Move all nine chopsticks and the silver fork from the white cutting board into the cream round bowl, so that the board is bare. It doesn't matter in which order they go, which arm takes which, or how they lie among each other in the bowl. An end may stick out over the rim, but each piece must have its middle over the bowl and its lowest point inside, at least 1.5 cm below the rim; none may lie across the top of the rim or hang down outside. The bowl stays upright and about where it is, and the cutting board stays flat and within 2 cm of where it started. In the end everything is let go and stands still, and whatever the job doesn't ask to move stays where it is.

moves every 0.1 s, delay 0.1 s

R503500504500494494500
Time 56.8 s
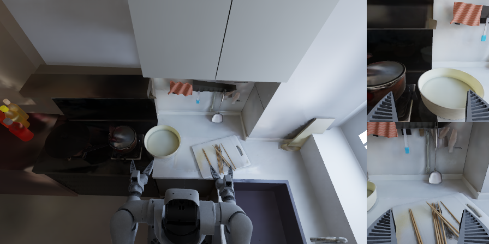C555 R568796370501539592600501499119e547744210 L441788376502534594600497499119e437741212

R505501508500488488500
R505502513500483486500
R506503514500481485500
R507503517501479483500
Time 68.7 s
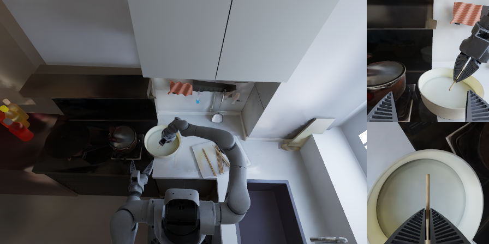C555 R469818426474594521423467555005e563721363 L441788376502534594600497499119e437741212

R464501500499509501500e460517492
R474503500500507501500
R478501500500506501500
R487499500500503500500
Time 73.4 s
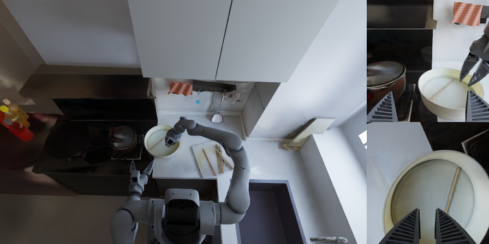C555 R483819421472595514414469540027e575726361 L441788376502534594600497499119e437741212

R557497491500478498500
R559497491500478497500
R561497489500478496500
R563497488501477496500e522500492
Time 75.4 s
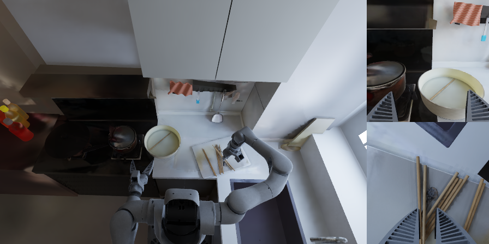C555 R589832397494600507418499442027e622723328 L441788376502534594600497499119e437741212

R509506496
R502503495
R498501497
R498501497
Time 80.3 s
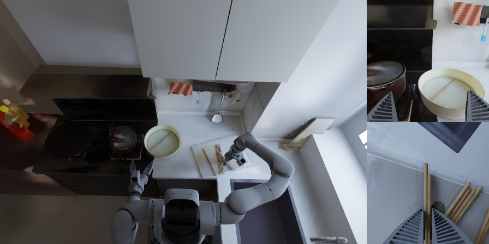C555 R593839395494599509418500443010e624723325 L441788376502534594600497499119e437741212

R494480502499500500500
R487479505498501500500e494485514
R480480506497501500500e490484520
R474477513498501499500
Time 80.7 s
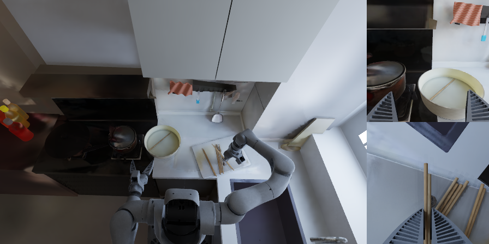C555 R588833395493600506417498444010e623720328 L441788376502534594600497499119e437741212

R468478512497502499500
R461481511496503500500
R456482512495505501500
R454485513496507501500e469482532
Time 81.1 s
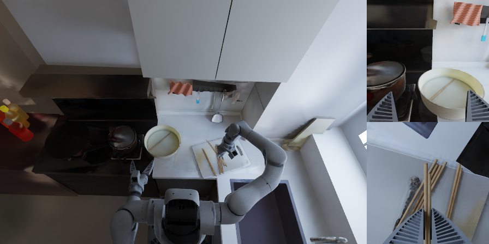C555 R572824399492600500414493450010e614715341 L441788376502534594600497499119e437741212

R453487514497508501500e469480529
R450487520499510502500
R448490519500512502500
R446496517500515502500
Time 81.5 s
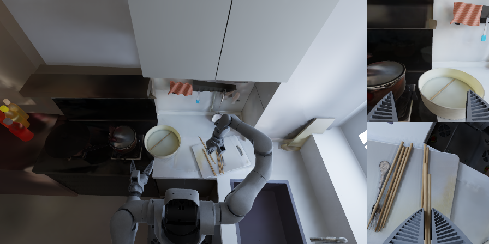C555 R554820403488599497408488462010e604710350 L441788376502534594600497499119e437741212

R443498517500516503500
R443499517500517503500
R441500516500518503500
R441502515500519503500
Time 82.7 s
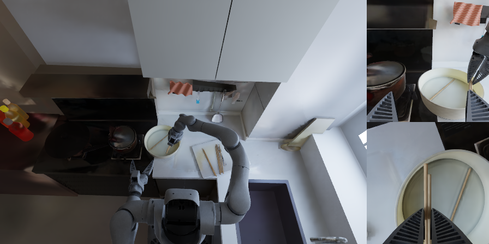C555 R483818422479597512413476543010e567718363 L441788376502534594600497499119e437741212

R442507508500520501500e440525491
R451517506500517501500
R461527503500514501500
R478532500500507500500
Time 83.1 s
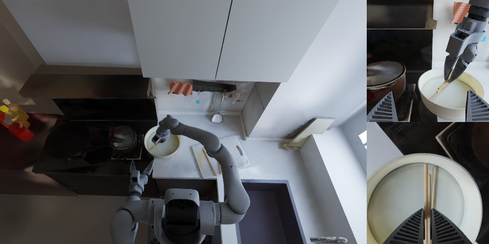C555 R463821427482597518428474564010e546726361 L441788376502534594600497499119e437741212

R489532498
R497529498
R499525498
R500520499
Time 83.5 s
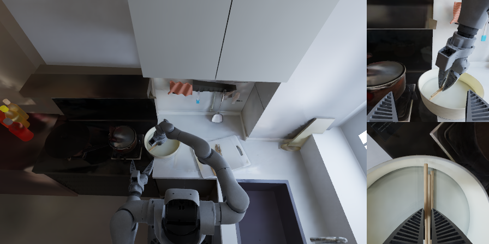C555 R458831427482597518431474568010e536734356 L441788376502534594600497499119e437741212

R500517500
R500510500
R499505499
R500502500
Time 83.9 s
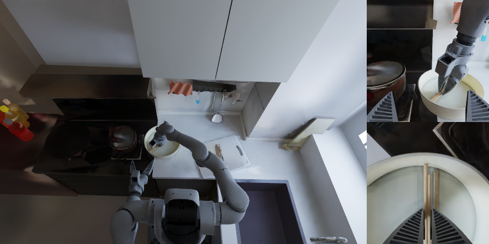C555 R458836427482597518431475568010e534738353 L441788376502534594600497499119e437741212

R500502500
R501502501
R501502502
R501502501
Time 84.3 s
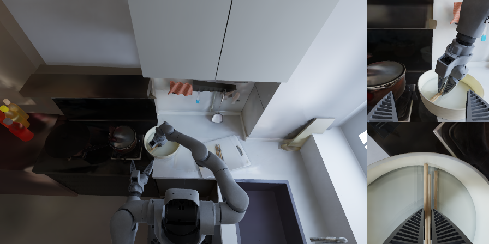C555 R458836427482597518431474567010e534738353 L441788376502534594600497499119e437741212

hold
hold
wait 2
R500500500500500500515
R500500500500500500515
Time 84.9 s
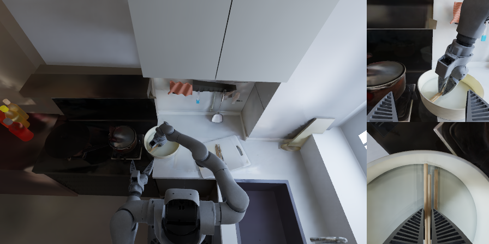C555 R458837427482597518430474567013e534738353 L441788376502534594600497499119e437741212

R500500500500500500510
hold
hold
hold
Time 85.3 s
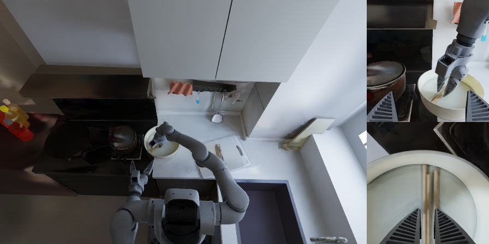C555 R458837427482597518430474567024e534738353 L441788376502534594600497499119e437741212

hold
R503493500
R505487500
R509478503
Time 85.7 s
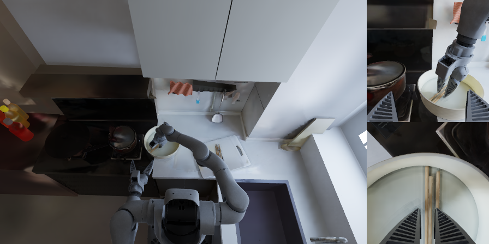C555 R459836426483597518430475567024e536737355 L441788376502534594600497499119e437741212

R510473502
R517469501500500501500
R522467501500498500500
R536470501500494500500
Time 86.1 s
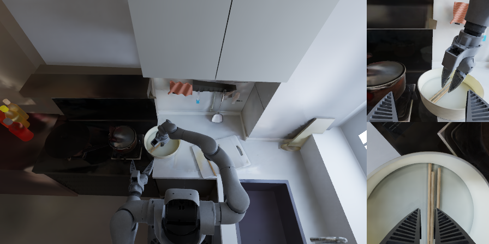C555 R464828425482597518429475566024e547729360 L441788376502534594600497499119e437741212

R546473499499490499500
R558482497499486499500
R563489497500482499500e558489500
R566494497500482498500e554494495
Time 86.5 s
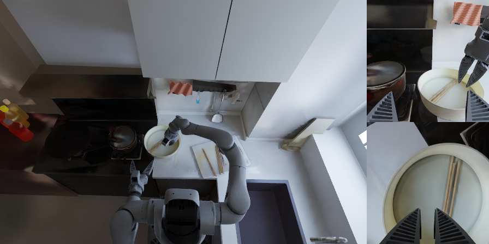C555 R482820423481597514418476553024e567721363 L441788376502534594600497499119e437741212

R566496495499483498500
R566497495499483497500
R566495496499483497500
R565495496499484497500
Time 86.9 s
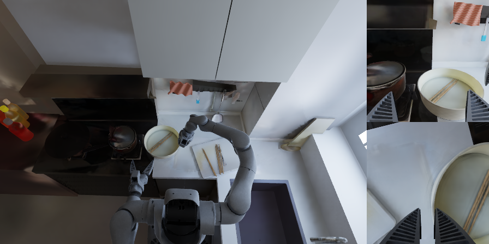C555 R508821419482598507407480531024e585719360 L441788376502534594600497499119e437741212

R566495497500486496500
R564495496500487496500
R564495496500487496500e524501488
R565498496500488496500e522505488
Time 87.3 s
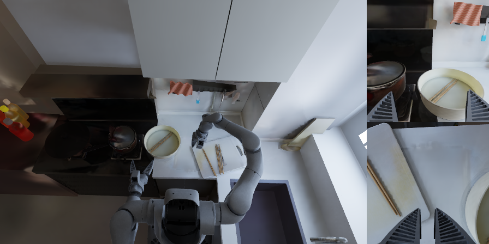C555 R534820416486599503401486510024e596717355 L441788376502534594600497499119e437741212

R565505493499489495500
R563512492499491495500
R560515493500492496500
R554519492500495496500
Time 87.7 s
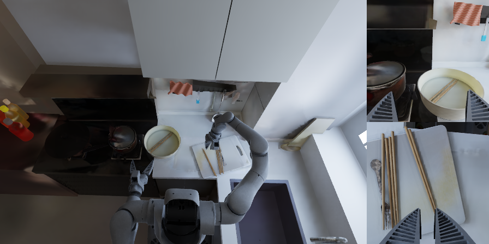C555 R563824413494600502400494493024e603719350 L441788376502534594600497499119e437741212

R548521492499497496500
R537520494499498497500
R530518495
R522514496500499499500
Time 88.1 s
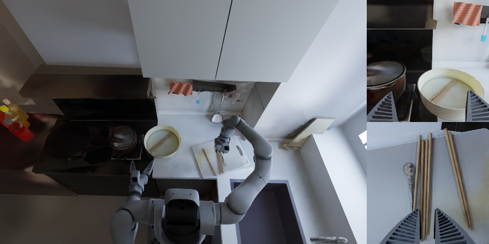C555 R577831411499600501401499489024e607722347 L441788376502534594600497499119e437741212

R519511496
R509505498
R503501499
hold
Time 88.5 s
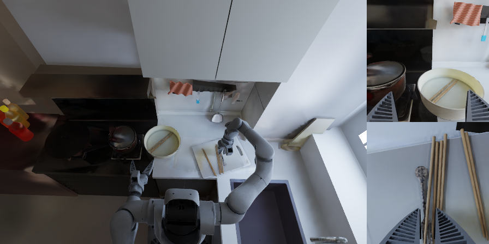C555 R583835409500600501401500488024e608724345 L441788376502534594600497499119e437741212

hold
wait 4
R502505502500501499500
R503510503500502499500
R503513503
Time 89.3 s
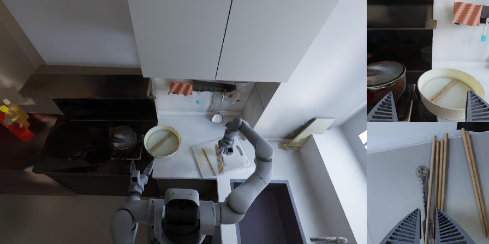C555 R584836410500600501401500489024e608725345 L441788376502534594600497499119e437741212

R502514502
R502512502
R502509502
R502507502e500496501
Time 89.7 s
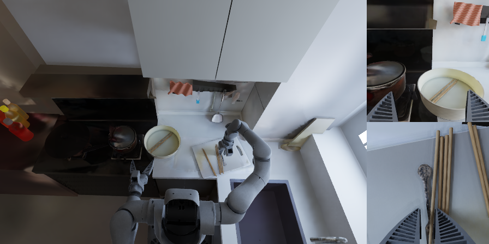C555 R586840410500600500400500490024e607727346 L441788376502534594600497499119e437741212

R501506502e500495501
R500500507
R500500506
R500501503
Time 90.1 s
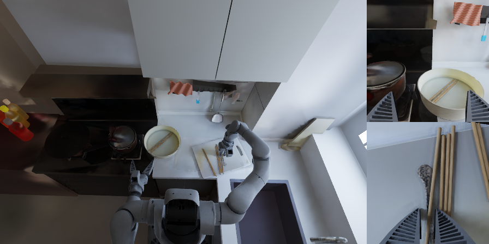C555 R586843410500600500400500490024e606727346 L441788376502534594600497499119e437741212

R500500502
hold
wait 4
R500501501500500500495
R500502501500500500495
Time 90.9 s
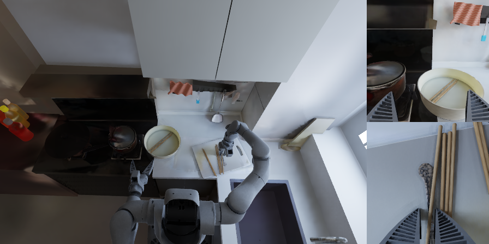C555 R586843410500600501400500490024e606727346 L441788376502534594600497499119e437741212

R500501501500501500493
R501501500500501500493
R500501499500500500493
R499501499500500501494
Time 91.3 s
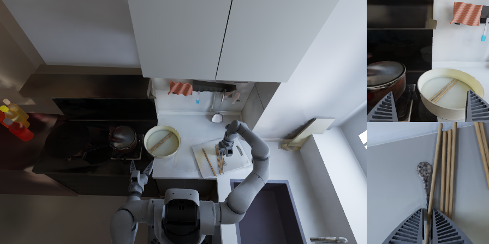C555 R586843411501600501400501490013e606727346 L441788376502534594600497499119e437741212

R500501499500500501495
R501501499500500500495
R501501499500500500495
R500501499500500500495
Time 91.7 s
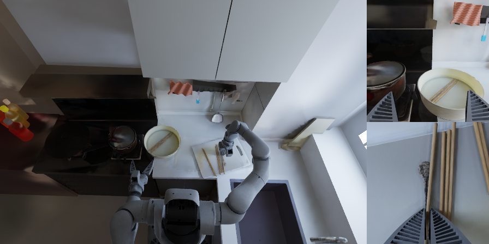C555 R586843411500600501400500491006e606727346 L441788376502534594600497499119e437741212

R500501500500500500495
R500501500500500500507
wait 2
R500496499
R500492499
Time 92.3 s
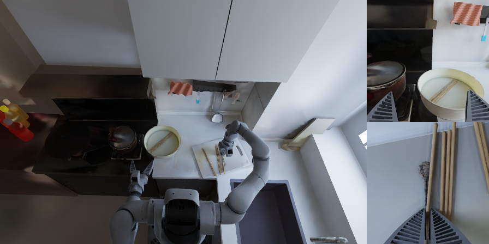C555 R586843411500600501400500491006e606727346 L441788376502534594600497499119e437741212

R500487500
R498483501
R496479501
R495476501
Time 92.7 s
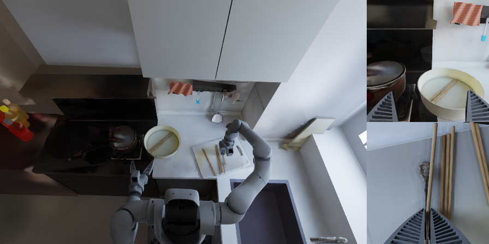C555 R586839411501600501400501491006e607725346 L441788376502534594600497499119e437741212

R488474503500501502500
R480474505500501503500e497481506
R469473508500501505500e492481509
R458469515501502506500
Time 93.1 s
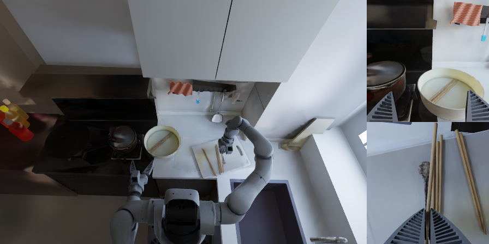C555 R581831410498600500400498492006e607720347 L441788376502534594600497499119e437741212

R449473516501505506500
R443477516501506507500
R438482517501509508500
R437488517501511507500
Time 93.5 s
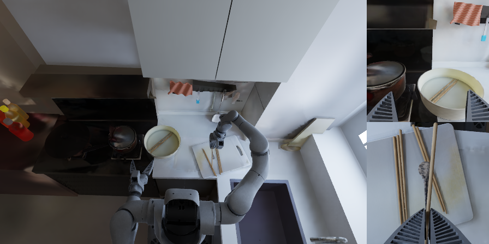C555 R557821417487599501401487502006e601716352 L441788376502534594600497499119e437741212

R436493517501513507500
R436497515501514507500
R435500513501514506500e485514507
R433500513501515506500e482517507
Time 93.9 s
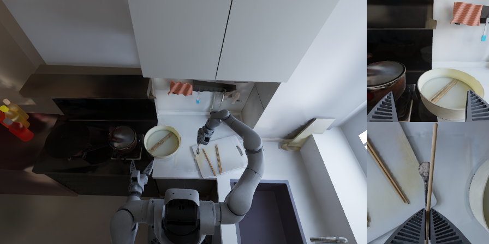C555 R535819424479598506404479519006e595716355 L441788376502534594600497499119e437741212

R435504509500516506500
R435503510500516505500
R433500511501516504500
R433500511501517503500
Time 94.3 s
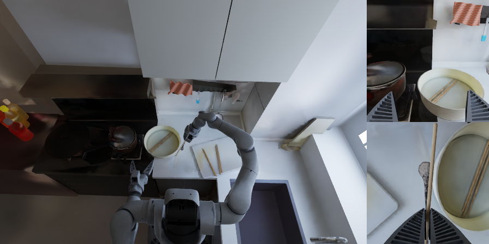C555 R507819432475596515414471542006e583722359 L441788376502534594600497499119e437741212

R433500510501517503500e457518507
R433501511501517503500e449521504
R443514508501515502500
R449521506501513502500
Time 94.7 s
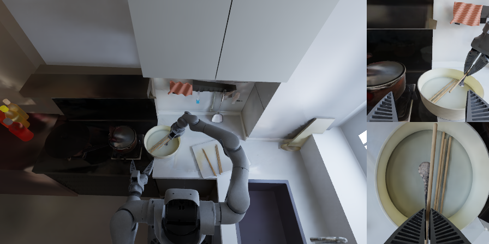C555 R485819437476595522426468559006e569727362 L441788376502534594600497499119e437741212

R467526502500507502500
R483531499500503502500
R495529499
R498524499
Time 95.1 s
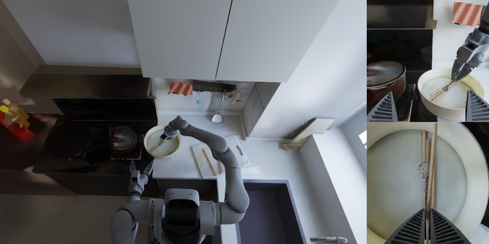C555 R474829439476594525433466566006e556734360 L441788376502534594600497499119e437741212

R498517500
R498514500
R498508500
R499503500
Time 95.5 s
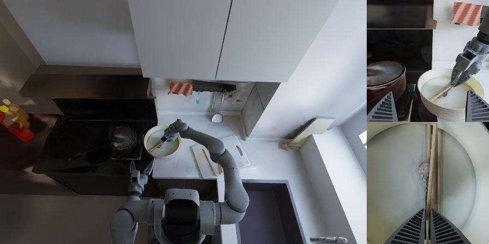C555 R474836438476594524433466566006e554738359 L441788376502534594600497499119e437741212

hold
Re497504498
Re497504498
R499502499
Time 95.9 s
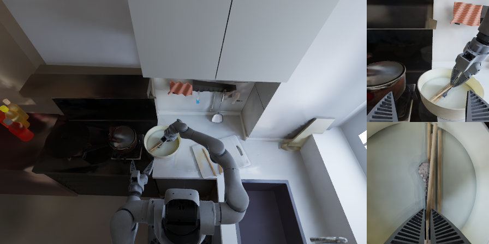C555 R474836439476594525433466566006e554739359 L441788376502534594600497499119e437741212

hold
hold
hold
hold
hold
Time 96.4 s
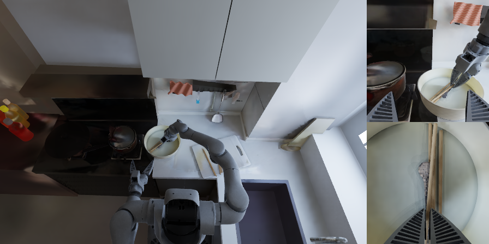C555 R474836439476594525433465566006e554740358 L441788376502534594600497499119e437741212

hold
hold
hold
R500500500499500500528
R500500500499500500528
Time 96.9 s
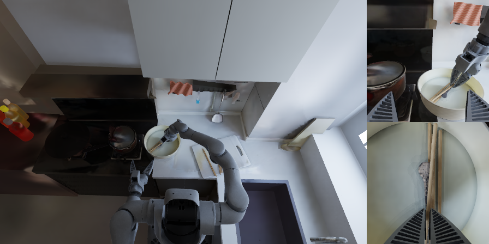C555 R474836439476594525433466566011e554740358 L441788376502534594600497499119e437741212

R500500499500500500516
hold
hold
R501499502
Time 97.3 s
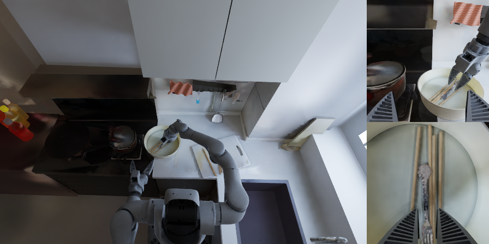C555 R474836438476594524433466566032e554740358 L441788376502534594600497499119e437741212

hold
R502493499
R504486498
R509479498
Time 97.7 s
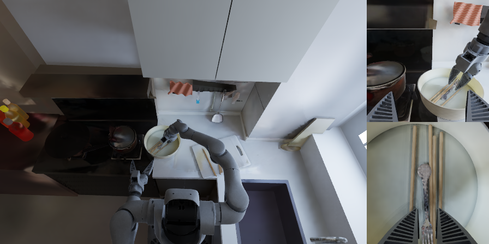C555 R474835438476594524433466565032e555739359 L441788376502534594600497499119e437741212

R510474498
R517471495500498500500
R523469492500496499500
R537473487499492499500
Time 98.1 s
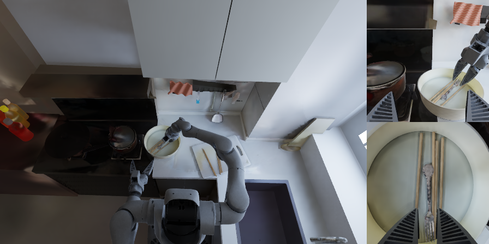C555 R479826435476594523431466564032e565734360 L441788376502534594600497499119e437741212

R546477482499488499500
R557487478499484498500
R562494476499481497500
R565497475499481496500
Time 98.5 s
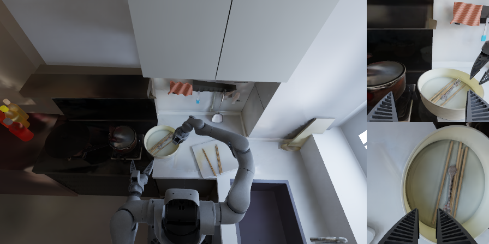C555 R500820424474595515417469547032e586727358 L441788376502534594600497499119e437741212

R563497475499482496500e543495482
R563497475500483495500e538496480
R562499473499484495500
R562500472499485494500
